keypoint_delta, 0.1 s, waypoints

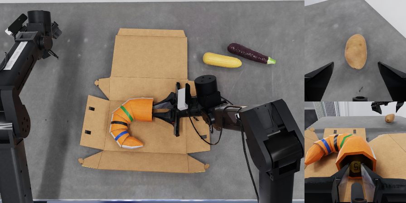R -4 811 384, -95 30 7, 7 1 100, 21. L -400 778 622, -44 71 55, 63 -19 75, 85. Camera 848, -1 89 46, 100 1 0

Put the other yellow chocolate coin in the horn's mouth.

R488504505501499519497499476 L501500500503500503497501496
